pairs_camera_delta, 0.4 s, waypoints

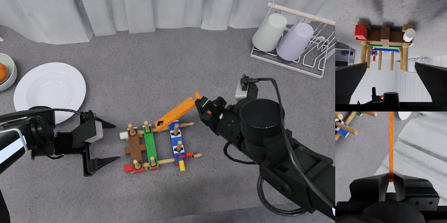R 71 -16 558, -53 -46 71, -55 -45 -70, 7. L -146 82 681, 85 3 52, -22 -88 42, 88. Camera 756, 1 -38 -92

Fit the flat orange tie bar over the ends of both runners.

R: position x=+13 y=-2 z=-14 rotation rx=+2.0 ry=+11.1 rz=-8.6 grip=-7 | L: position x=-9 y=+33 z=+44 rotation rx=+2.4 ry=-0.6 rz=+3.0 grip=+1
